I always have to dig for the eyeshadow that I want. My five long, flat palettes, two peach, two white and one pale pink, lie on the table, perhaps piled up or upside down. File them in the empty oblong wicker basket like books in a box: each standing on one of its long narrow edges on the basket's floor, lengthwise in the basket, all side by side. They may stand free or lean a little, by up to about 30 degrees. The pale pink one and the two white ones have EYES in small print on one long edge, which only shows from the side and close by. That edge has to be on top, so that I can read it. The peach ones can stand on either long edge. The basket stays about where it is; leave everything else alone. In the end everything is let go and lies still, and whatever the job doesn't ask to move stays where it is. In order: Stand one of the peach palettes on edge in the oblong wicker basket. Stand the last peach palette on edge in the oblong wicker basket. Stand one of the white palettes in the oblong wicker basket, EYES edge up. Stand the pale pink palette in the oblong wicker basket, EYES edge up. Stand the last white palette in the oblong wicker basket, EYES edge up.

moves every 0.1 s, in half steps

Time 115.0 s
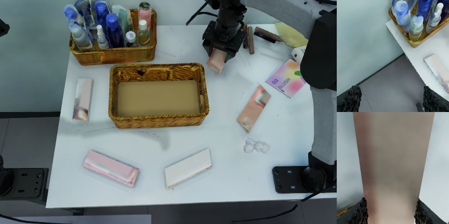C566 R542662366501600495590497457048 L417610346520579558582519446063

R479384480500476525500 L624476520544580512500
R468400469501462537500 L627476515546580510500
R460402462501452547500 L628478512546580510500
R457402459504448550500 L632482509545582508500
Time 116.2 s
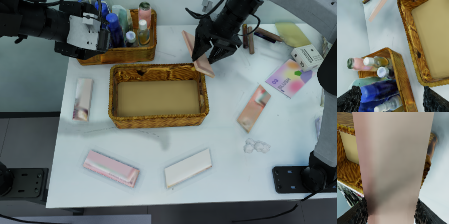C566 R525645349457585470587548511048 L471623348564570533478558421063

R464440470509458553500 L627488498539586501500
R469448473507464548500 L621484500537580499500
R473454474504468544500 L615488497531574499500
R476460477505472538500 L599490495524562498500
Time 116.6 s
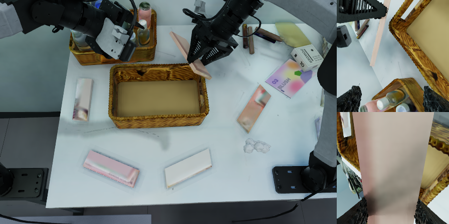C566 R522642346448577464575562524048 L488626350570569519451566443063

R478464478502476533500 L584492492518552500500
R484472483500482525500 L564492491510538500500
R489478488498488519500 L551492490504528499500
R491482490497492513500 L532492488500518498500
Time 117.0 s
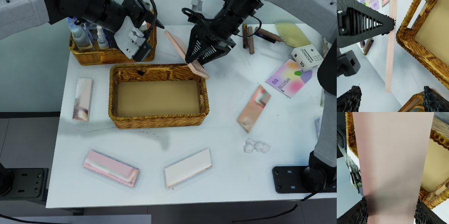C566 R520641345445574461568567530047 L497626352571569514442569456063

R494482491497494511500 L521492483497514497500
R494482493497494511500 L514492480495512497500
R494482491497494511500 L512492483495510497500
R496482493497496511500 L512492483495510497500
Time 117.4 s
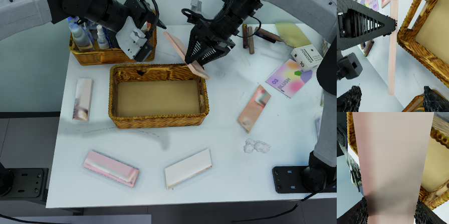C566 R520641345445573460567568531047 L497626352571569513441569458063

R497482495498496509500 L512492483495510497500
R498484499499498506500 L511492485495508497500
R498488499 L508496490496506499500
R499492502 L503500495
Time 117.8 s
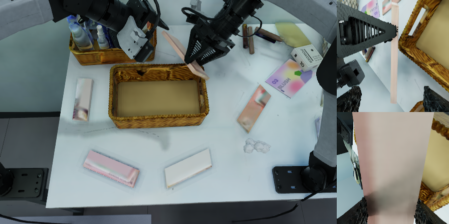C566 R519639343443571458564570531047 L499625350573568509441569459063

R499496502
R500496502
hold
hold
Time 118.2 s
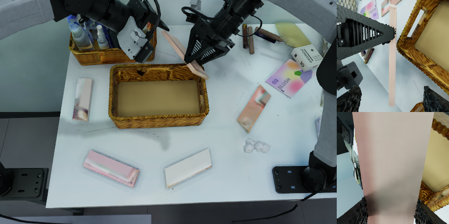C566 R519639343443570458564571531047 L499625350573568508440569458063

hold
L508504508501498498500
L515510513503496497500
L529522518
L541532523505496497500
L548538528505496497500
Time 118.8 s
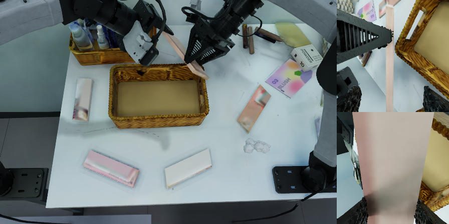C566 R519639343443570458564571531047 L503630350572569506439568459063

L547540532506494499500
L541530533507494496500
L537520534509492496500
L528510532509492496500
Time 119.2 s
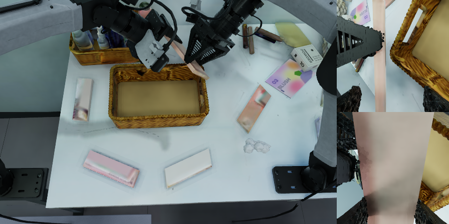C566 R519639343443570458564571531047 L508638351571570503437566459063

L525506529507492496500
L517500527507490496500
L512496524507490496500
L509494520508490498500
